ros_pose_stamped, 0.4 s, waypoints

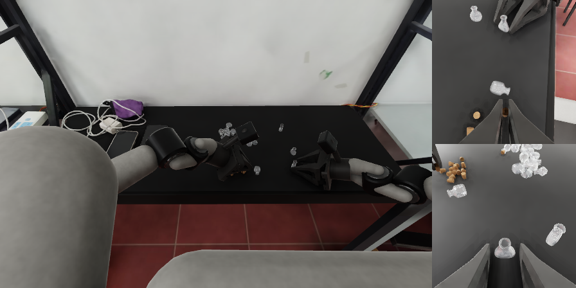R 453 -168 11, 42 80 -43, 88 -47 0, 30. L 424 -21 44, 16 -77 -62, -98 -20 0, 6. Base. Camera 64 62 499, 70 1 -72, 1 -100 0
right_pose: {position: {x: 0.4527, y: -0.1676, z: 0.0112}, orientation: {x: -0.723, y: -0.437, z: -0.458, w: 0.276}}
right_gripper: {position: 0.0296}
left_pose: {position: {x: 0.4244, y: -0.0207, z: 0.0435}, orientation: {x: 0.698, y: -0.568, z: 0.338, w: 0.276}}
left_gripper: {position: 0.0058}
base: {forward: 0.0000, left: 0.0000, turn_left: 0.000}

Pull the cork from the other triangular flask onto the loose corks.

right_pose: {position: {x: 0.4503, y: -0.1781, z: 0.0116}, orientation: {x: -0.728, y: -0.435, z: -0.455, w: 0.270}}
right_gripper: {position: 0.0308}
left_pose: {position: {x: 0.4226, y: -0.0015, z: 0.0232}, orientation: {x: 0.699, y: -0.581, z: 0.319, w: 0.268}}
left_gripper: {position: 0.0012}
base: {forward: 0.0000, left: 0.0000, turn_left: 0.002}
